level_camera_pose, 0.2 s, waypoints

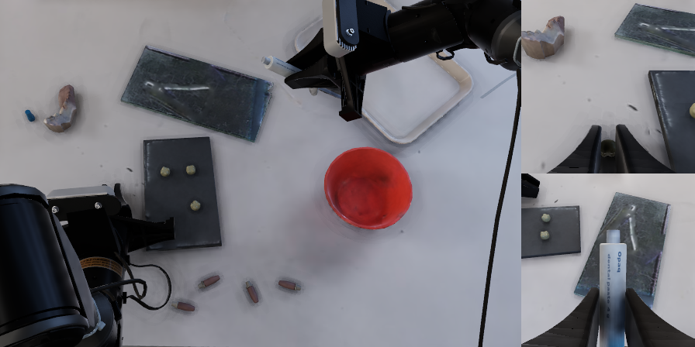R 82 591 402, -77 63 4, 2 -4 100, 16. L -151 689 269, -8 49 87, 100 0 9, 10. Camera 704, 6 91 40, 100 -6 0
R521648350423563504502496600016 L462672317492549587600500509010

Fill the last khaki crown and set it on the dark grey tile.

R521648350423563504502496600000 L461670317492550586600501509004
